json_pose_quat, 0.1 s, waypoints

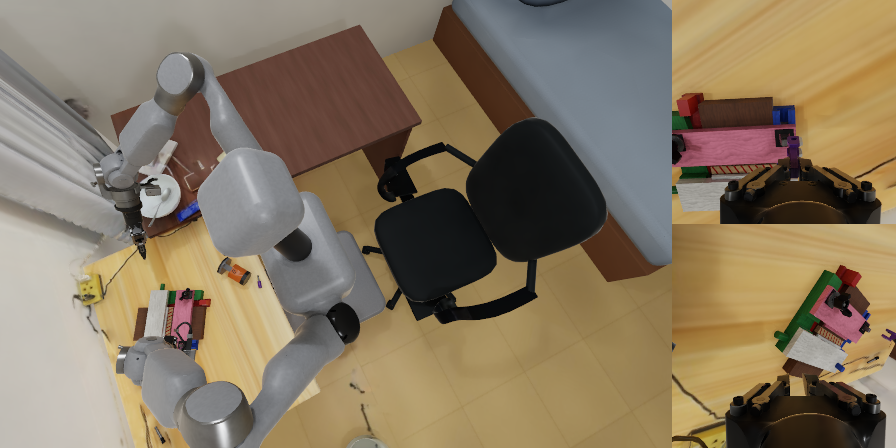R 467 -269 131, 34 61 -72, -26 79 55, 14. L 476 51 99, 23 -12 -97, 46 89 0, 8. Camera -7 210 1188, -13 -28 -95, -90 43 0
{"right": {"position": [0.467, -0.269, 0.131], "rotation": [0.208, -0.068, 0.924, 0.314], "gripper": 0.014}, "left": {"position": [0.476, 0.051, 0.099], "rotation": [0.126, 0.235, 0.963, -0.032], "gripper": 0.008}}

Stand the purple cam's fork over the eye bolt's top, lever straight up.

{"right": {"position": [0.467, -0.269, 0.132], "rotation": [0.208, -0.070, 0.924, 0.315], "gripper": 0.013}, "left": {"position": [0.483, 0.035, 0.079], "rotation": [0.126, 0.209, 0.969, -0.029], "gripper": 0.000}}
